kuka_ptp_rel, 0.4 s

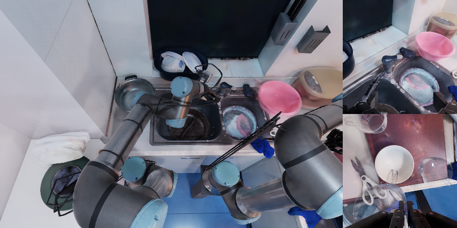R joints -152 -101 -92 -88 98 -145, 151 -711 170, 4 23 -97, -99 14 -1, 8. L joints -107 -69 -128 -34 67 -164, 368 -146 273, 44 -54 -72, -68 -72 12, 88. Camera -168 42 1004, 48 1 -87, 4 -100 1

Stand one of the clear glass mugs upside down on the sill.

R: PTP_REL {A1 10.85, A2 4.15, A3 -3.33, A4 -6.46, A5 3.59, A6 -3.26}
R: GRIP(0.0)
L: PTP_REL {A1 -0.75, A2 -1.77, A3 -0.10, A4 2.68, A5 -1.50, A6 2.21}
